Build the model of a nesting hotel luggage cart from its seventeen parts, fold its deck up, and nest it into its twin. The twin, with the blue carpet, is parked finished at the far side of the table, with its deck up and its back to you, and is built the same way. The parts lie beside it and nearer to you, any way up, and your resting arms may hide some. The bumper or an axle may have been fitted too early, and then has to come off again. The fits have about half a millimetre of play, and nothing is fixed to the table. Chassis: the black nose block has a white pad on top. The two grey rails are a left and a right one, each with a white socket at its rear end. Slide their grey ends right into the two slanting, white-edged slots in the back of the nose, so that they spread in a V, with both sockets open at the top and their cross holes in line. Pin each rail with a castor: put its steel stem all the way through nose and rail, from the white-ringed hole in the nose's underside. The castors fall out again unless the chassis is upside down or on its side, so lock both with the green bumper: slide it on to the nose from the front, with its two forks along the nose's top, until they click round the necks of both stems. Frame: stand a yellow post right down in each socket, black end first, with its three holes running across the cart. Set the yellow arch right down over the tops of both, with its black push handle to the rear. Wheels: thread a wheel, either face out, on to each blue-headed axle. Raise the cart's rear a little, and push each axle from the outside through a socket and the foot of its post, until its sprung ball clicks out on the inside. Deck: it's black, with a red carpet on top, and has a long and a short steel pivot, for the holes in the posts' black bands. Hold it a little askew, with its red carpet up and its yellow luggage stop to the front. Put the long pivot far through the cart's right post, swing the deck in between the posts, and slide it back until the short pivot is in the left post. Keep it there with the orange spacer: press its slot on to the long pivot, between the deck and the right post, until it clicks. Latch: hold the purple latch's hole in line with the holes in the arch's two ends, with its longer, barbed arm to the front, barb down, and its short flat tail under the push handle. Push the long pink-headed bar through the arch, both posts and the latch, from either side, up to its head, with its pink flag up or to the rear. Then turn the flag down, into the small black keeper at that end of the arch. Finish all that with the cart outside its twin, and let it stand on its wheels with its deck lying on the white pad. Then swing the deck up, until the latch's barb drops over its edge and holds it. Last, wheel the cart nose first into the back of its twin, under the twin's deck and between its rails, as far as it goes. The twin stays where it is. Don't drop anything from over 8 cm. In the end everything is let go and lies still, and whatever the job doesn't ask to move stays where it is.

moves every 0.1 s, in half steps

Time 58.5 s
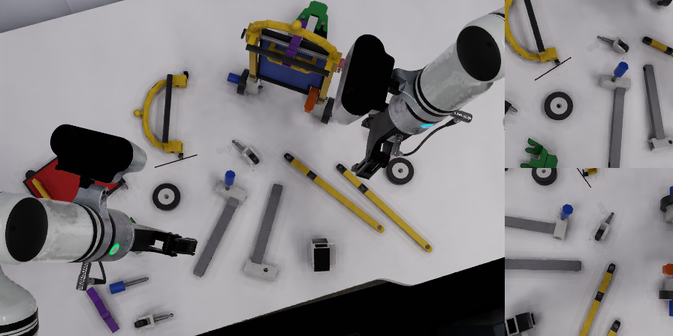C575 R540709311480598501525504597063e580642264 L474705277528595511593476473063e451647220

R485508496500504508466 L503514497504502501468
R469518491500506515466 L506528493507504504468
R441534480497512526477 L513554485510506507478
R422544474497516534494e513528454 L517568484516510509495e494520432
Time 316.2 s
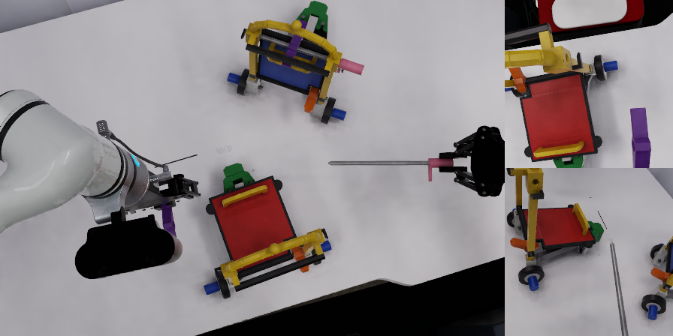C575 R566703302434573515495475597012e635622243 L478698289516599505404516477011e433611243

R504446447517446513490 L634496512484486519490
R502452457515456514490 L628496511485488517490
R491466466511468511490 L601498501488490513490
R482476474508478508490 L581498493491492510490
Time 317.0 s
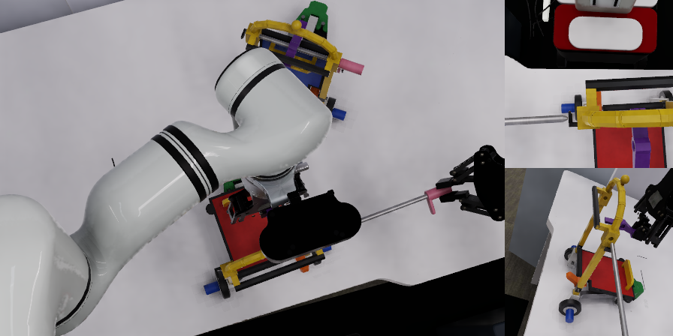C575 R561694291424565501468462587012e636622243 L507697285503600495406501465011e465608257

L505502481e493494502
L499502496e497490503
hold
hold
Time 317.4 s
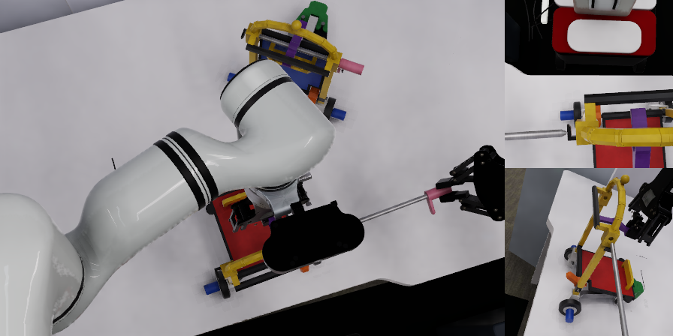C575 R561694291424565501468462587012e636622243 L508698284503600494406501466011e464607257

hold
hold
R498502499 L502498492
R496502499 L505498483
R496500499 L506498479
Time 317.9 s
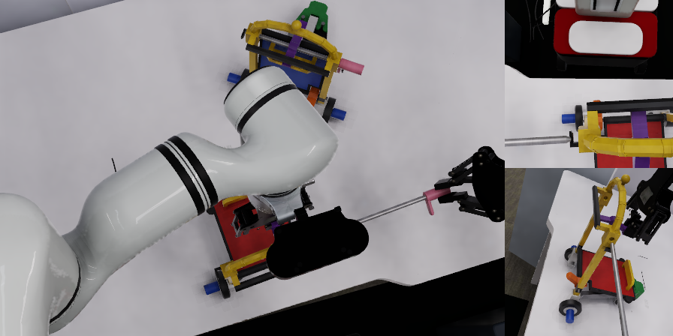C575 R561694291424565501468462587013e636622243 L509697282503600495406501465011e464607257

L502496484
L500498492
hold
hold
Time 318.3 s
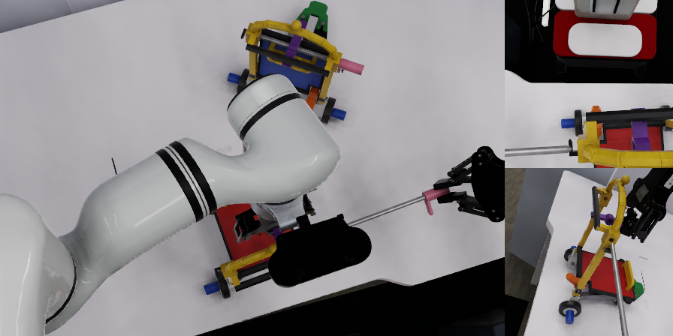C575 R561694291424565501468462587013e636622243 L509697280503600494406501465011e463607257

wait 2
R498500499
R497500497
R495500496
R494500498
R496500499
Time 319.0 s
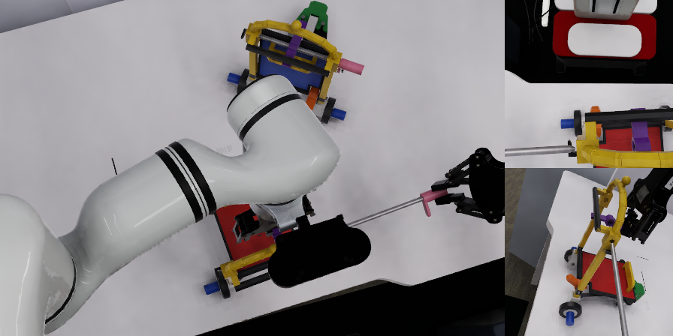C575 R560694291424565501468462587013e636622243 L509697280503600494406501465011e463607257

R496500499
R494500498
R494500498
R494500498
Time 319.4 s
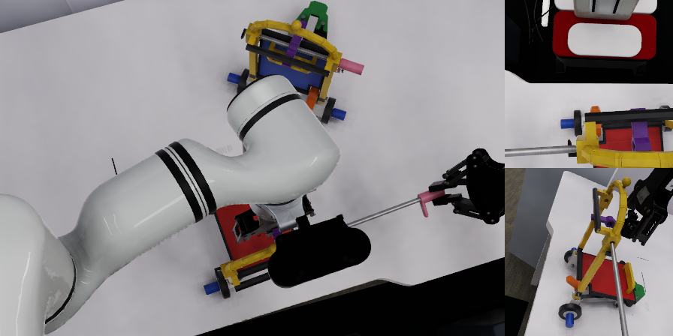C575 R559694290424565501468462587013e636622243 L509697280503600494406501465011e463607257

hold
R496500499
R496500499
R495500496
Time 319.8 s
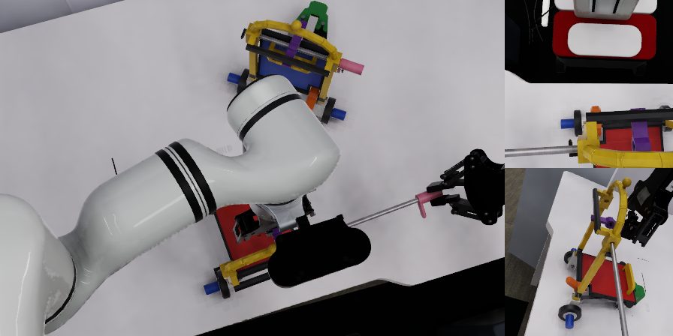C575 R558694290424565501468462587013e636622243 L509697280503600494406501465011e463607257

R495500496
R496500499
hold
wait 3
R497500497502500501490
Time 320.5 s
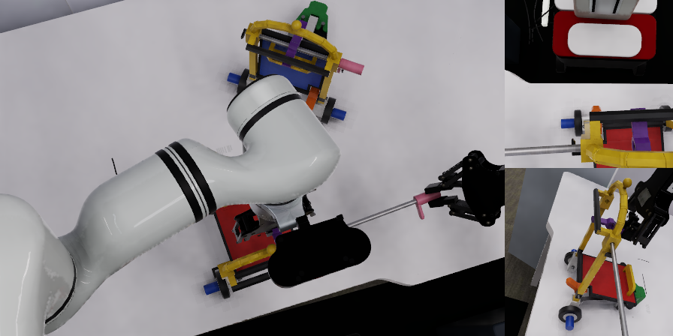C575 R558694290424565501468462587013e636622242 L509697280503600494406501465011e463607257

R495500495504502501490
R494500492
R496500493501502502490
R497500495
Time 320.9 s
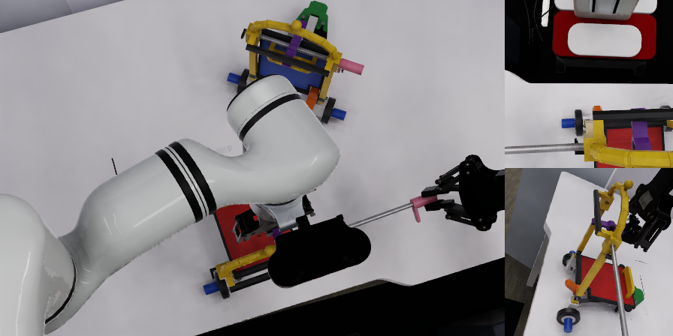C575 R557694289423564503470460587013e636623240 L509697280503600494406501465011e463607257

hold
hold
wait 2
R494500498
R489500495
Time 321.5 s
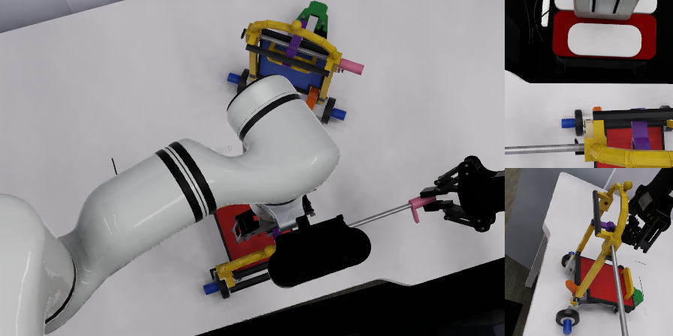C575 R556694288423564503470460586013e636623239 L509697280503600494406501465011e463607257

R486500492
R486500492
R491500495
hold
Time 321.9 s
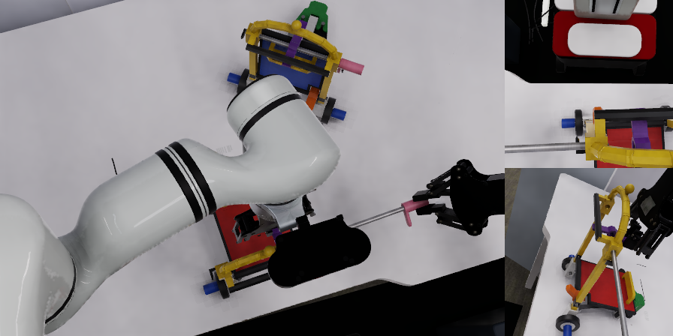C575 R554694288423564503470460586013e636623239 L509697280503600494406501465011e463607257

hold
hold
R489500495
R480500490
R478500490
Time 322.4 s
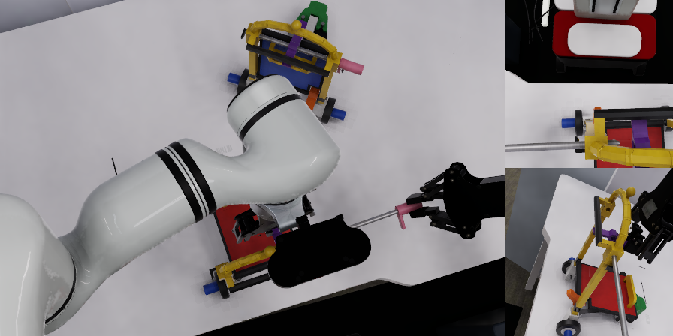C575 R551694286423564503470460587013e636624239 L509697280503600494406501465011e463607257

R479500492500502500490
R487500494
R497500497
R500502500
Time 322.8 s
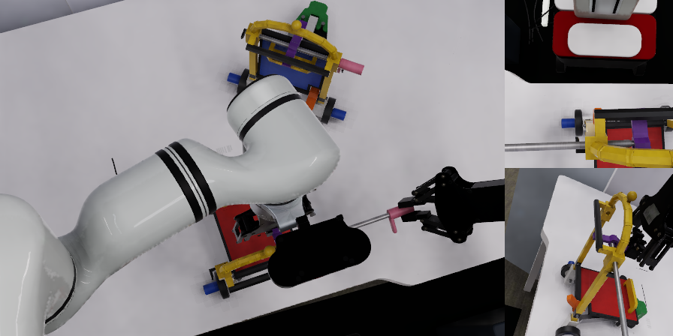C575 R549694285423564504471460587013e635624238 L509697280503600494406501465011e463607257

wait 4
L500500500499502502490
L501500498
L502500499501502504490
hold
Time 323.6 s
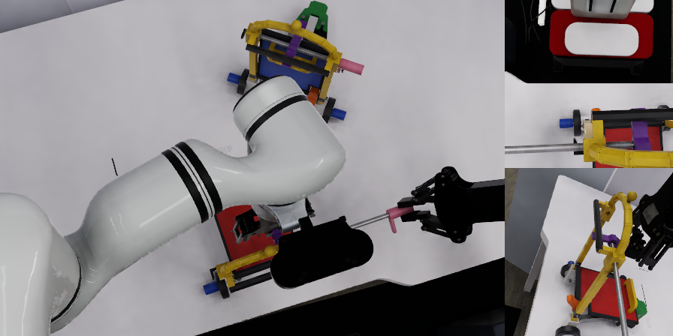C575 R549694285423564504471460587013e635624238 L509697280501600495406499466011e464607257

hold
hold
hold
hold
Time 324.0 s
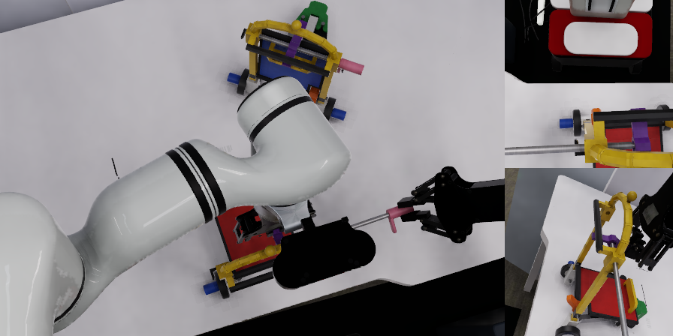C575 R549694285423564504471460587013e635624238 L509697280501600495406499466011e465607257

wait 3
R492500498
R485500494
R481500493
R483500493498500499490
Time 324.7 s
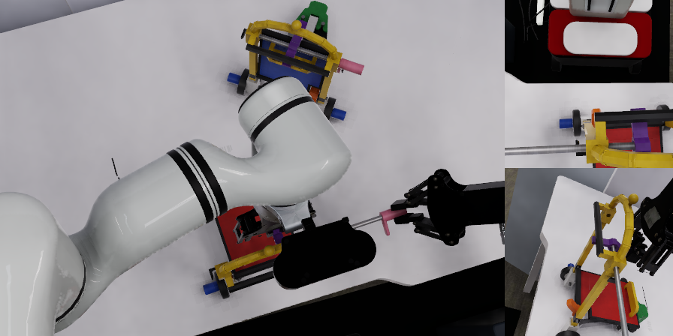C575 R546694285423564504471461587012e635624238 L509697280500600495406499466011e465607257

R489498495
R496498499
hold
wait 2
R491500495
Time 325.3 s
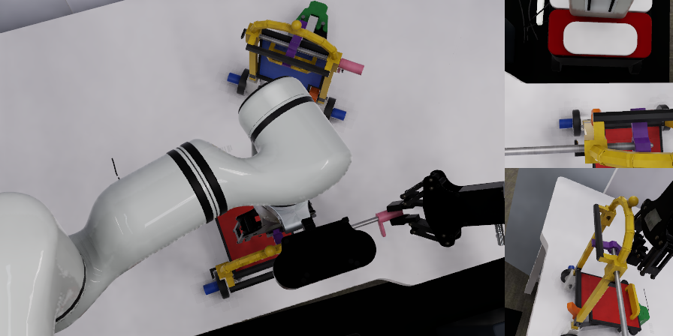C575 R545694284423564503471461587012e635625239 L509697280500600495406499466011e465607257

R481500493
R473500493
R473500493
R474498491
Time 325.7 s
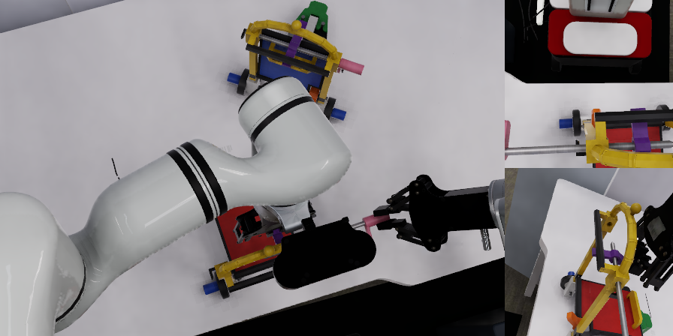C575 R541694283423564503471461588012e634626239 L509697280500600495406499466011e465607257

R474498491
R473500493
R473500493
R477500494
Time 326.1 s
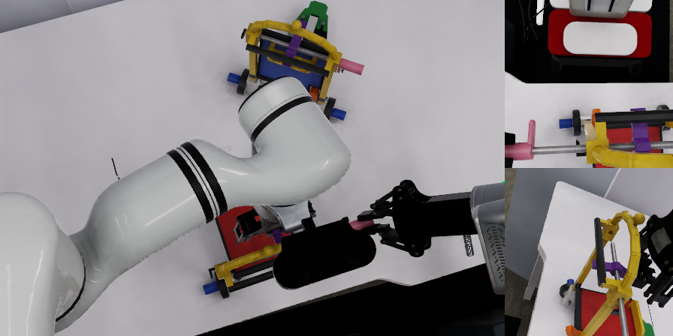C575 R536694281423564503471461588012e633627240 L509697280500600495406499466011e465607257

R479500494
R488500497
R496500499
hold
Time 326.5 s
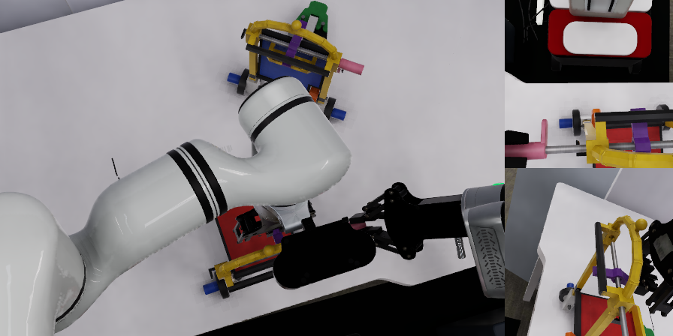C575 R534694280423564503471461587012e633627241 L509697280500600495406499466011e465607257

hold
L500500500499502502514
L500500500499502502510
L501500498500500500508
hold
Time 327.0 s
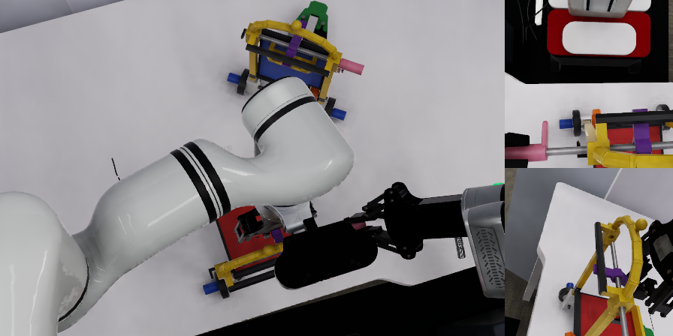C575 R534694281423564503471461587012e633627241 L509697280500600495406498467021e465607257

hold
hold
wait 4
L499482502
L497464503
